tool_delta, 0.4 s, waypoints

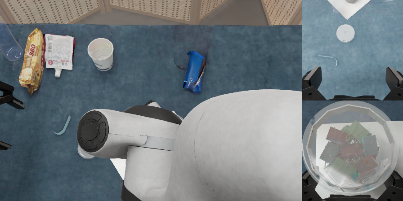R 17 821 236, 35 91 21, 51 0 -86, 83. L -301 691 234, 42 91 -7, -17 0 -99, 85. Camera 896, 0 92 39, 100 0 0

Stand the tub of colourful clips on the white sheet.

R498544511492500520477 L500500500500500500499
